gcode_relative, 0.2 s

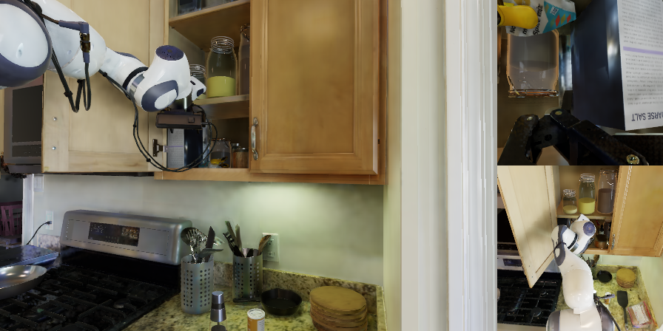R 821 188 647, 76 45 -47, -50 87 1, 87. Camera 18 -440 512, 91 42 1, 42 -91 1

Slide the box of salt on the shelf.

G91 G1 X3.9 Y2.5 Z0.8 A0.0 B0.0 C0.0 S87.4
